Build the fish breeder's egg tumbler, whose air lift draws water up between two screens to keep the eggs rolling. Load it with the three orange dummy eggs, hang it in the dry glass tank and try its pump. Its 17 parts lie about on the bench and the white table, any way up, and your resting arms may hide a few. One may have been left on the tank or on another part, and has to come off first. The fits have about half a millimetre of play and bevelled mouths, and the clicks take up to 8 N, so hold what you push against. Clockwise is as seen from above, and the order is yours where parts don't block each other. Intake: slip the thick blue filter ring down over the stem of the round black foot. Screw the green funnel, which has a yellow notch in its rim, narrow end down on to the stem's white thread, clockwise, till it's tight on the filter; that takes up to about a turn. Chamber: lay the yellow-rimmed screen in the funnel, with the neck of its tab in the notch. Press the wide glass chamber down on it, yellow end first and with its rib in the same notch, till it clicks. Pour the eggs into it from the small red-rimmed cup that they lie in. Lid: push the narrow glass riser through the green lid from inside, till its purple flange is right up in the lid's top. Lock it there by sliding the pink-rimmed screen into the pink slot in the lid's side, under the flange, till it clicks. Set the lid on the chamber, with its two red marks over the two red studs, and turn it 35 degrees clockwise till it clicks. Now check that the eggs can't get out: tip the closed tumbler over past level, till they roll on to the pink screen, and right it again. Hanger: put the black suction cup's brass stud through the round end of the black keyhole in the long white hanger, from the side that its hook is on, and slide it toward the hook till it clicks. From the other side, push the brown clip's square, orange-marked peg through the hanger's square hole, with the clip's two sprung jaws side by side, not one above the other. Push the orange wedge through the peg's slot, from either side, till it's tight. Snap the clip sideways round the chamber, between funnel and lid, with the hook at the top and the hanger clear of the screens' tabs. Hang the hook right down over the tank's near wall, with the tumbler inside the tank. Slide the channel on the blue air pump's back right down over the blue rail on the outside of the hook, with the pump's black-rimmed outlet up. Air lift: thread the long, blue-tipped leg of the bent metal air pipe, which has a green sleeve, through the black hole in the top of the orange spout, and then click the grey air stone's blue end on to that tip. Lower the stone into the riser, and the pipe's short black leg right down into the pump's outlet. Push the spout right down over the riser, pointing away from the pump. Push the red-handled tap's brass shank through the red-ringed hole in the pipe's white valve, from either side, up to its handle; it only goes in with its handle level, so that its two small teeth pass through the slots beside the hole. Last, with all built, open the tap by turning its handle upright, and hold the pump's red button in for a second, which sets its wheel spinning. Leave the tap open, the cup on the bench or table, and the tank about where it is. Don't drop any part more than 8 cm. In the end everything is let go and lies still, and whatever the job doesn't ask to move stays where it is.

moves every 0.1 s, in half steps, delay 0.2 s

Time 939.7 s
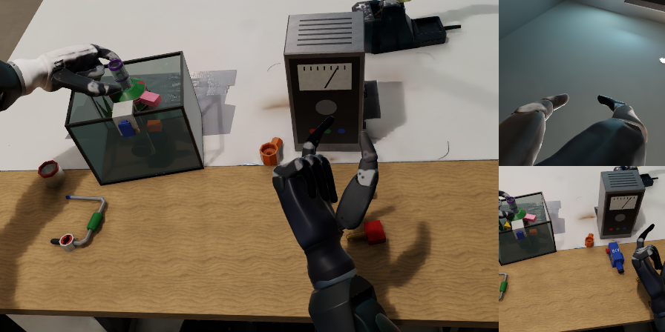C550 R512617350553448567421497561036e537659257 L427636409588544481521501598022e366606336

hold
hold
hold
hold
L500502500
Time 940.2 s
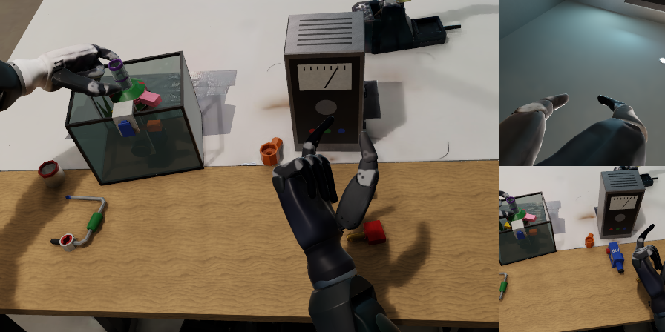C550 R512617350553448567421497561037e537659257 L427636409588544481521501598022e366606336

hold
L500506500
L500508500
L500508500
L500508500
L500506500
L498504501
hold
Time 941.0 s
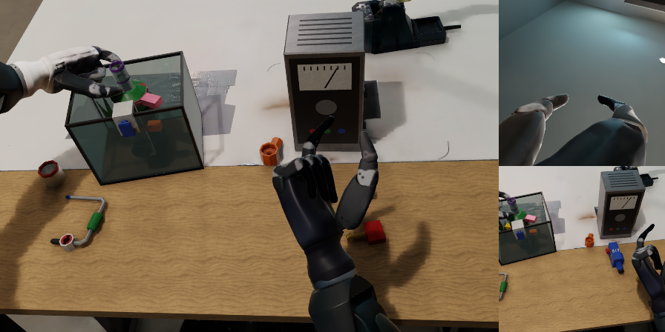C550 R512617350553448567421497561037e537659257 L427637409588544481521501598022e366606336

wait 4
L500500500498500501517
L500500500498500501517
L500500500498500501510
L499506498
L498508496
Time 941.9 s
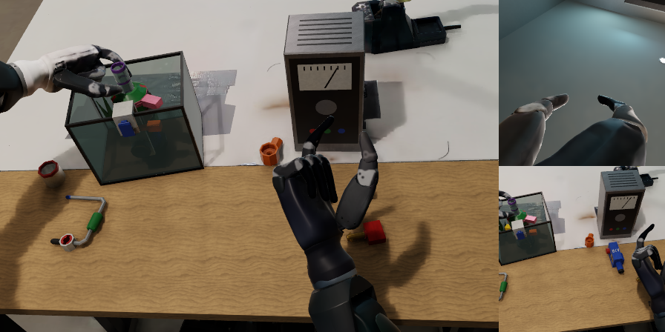C550 R512617350553448567421497561037e537659257 L427636409588544481521500598029e366606336

L498508496
L499506498
L499504498
hold
hold
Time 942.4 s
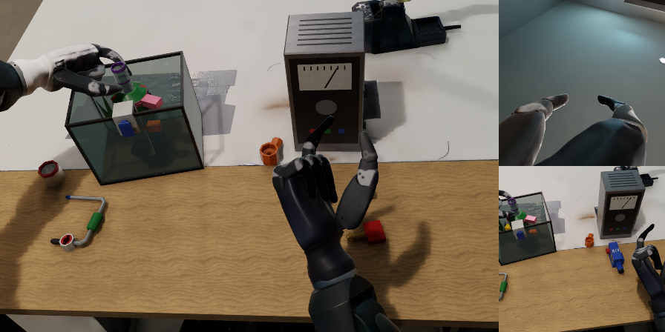C550 R512617350553448567421497561037e537659257 L427636409588544481520500598029e366606336

hold
hold
hold
hold
hold
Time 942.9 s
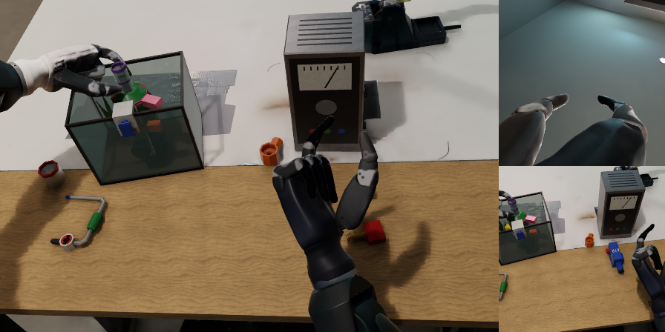C550 R512617350553448567421497561037e537659257 L427636409588544481520500598029e366606336

hold
hold
hold
hold
hold
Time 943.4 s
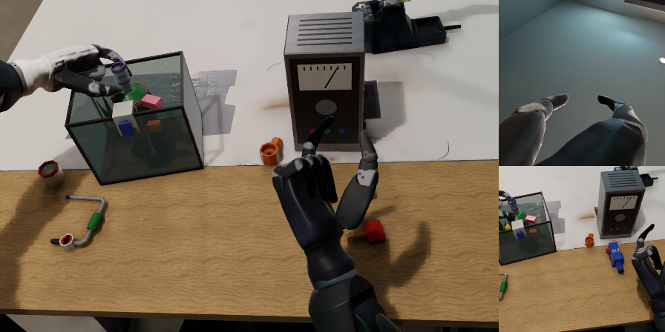C550 R512617350553448567421497561037e537659257 L427636409588544481521500598029e366605336

L495492503
L490486503
L482470505
L471452509
L468440508507502501500
L471438504511506503500
L482444491516512510500
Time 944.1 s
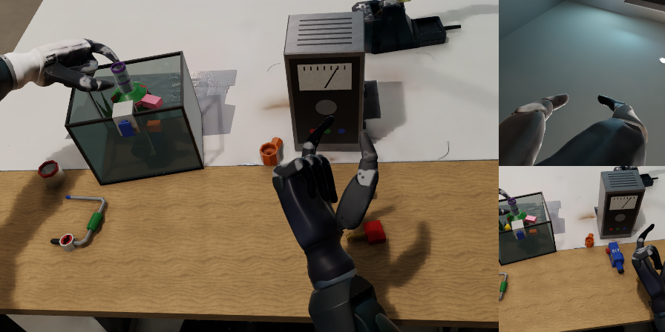C550 R512617350553448567421497561037e537659257 L423630409587544480522501598029e364602336

L492448484523516513500
L506458477526520516500
L515470472526520516500
L524480469528522515500
L527484470528522515500
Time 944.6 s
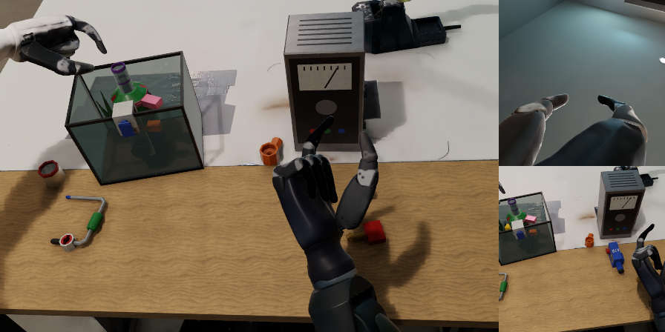C550 R512617350553448567421497561037e537659257 L423621405579556477536488593029e360596335

L532492470526522516500
L535494468526522516500
L540500468526522516500
L542504469527522513500e504510503
L548508466527522513500e508514503
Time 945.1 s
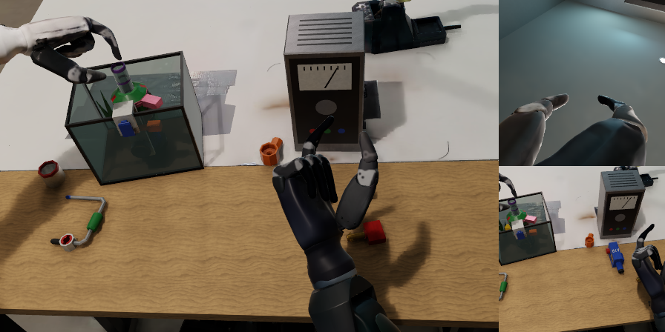C550 R512617350553448567421497561037e537659257 L430620397566572478555474580029e359594334

L554512465524522512500
L558526460524522515500
L559528462524522515500
L564530462524524515500
L563532465524522515500
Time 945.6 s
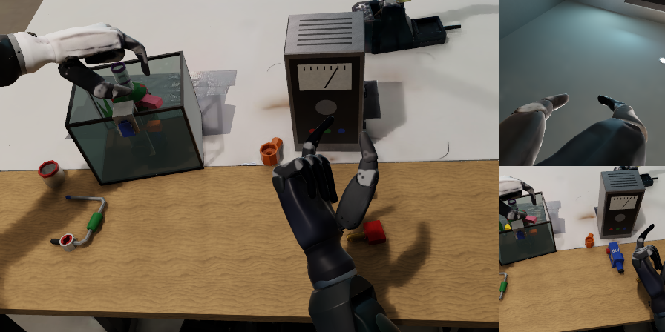C550 R512617350553448567421497561037e537659257 L442624390552584485572466561029e361595336

L546518476515514508500
L546518476514514506500
L553528477519516510500
L550526474516516510500
L553526472515516508500
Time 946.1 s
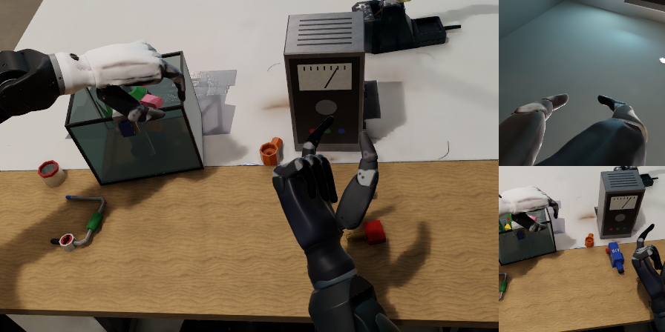C550 R512617350553448567421497561037e537659257 L453632384541591493583466545029e367598338

L557530475518516509500
L554530474516516510500
L559532471515516508500
L561532475518514509500
L561536470516516510500
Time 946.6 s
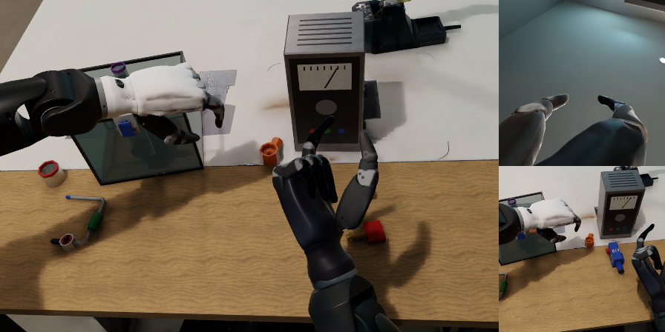C550 R512617350553448567421497561037e537659257 L465640378533594501590468530029e376601341

L562538467515516508500
L562538472515516508500
L562540472515516508500
L563542474515514508500
L562544476514512509500
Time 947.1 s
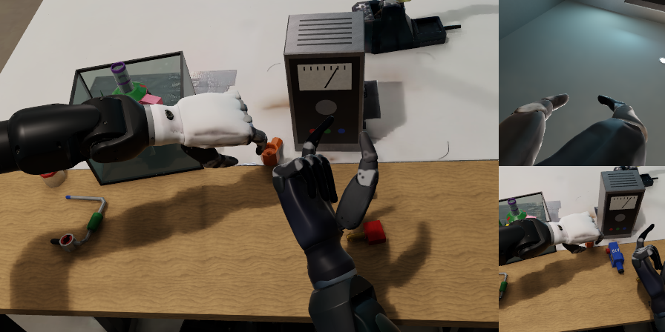C550 R512617350553448567421497561037e537659257 L478650372526596510595473514030e388605343

L560544477513512507500
L541526483509508504500
L534522487506506503500
L531526490507506505500
L531526490506506503500
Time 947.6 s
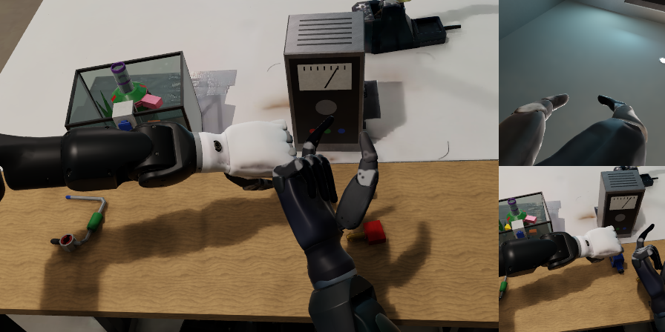C550 R512617350553448567421497561037e537659257 L489658367522596517597477504030e400610344

L530520489505506502500
L523518492505504502500
L517514493505504502500
L513512495
L512512498503502501500
